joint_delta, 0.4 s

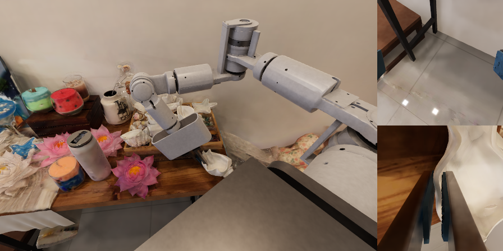R joints 5 85 -5 -73 108 116 102, 280 -283 34, -37 -37 -85, -42 -75 51, 5. L joints -80 -90 106 -99 20 44 -22, 515 406 -263, 74 0 -67, 0 -100 0, 94. Torso joints 255. Base. Head -38 42. Camera 44 -35 510, 59 -46 -67, -61 -79 0

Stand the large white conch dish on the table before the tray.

R497500498499498497500495 E500500
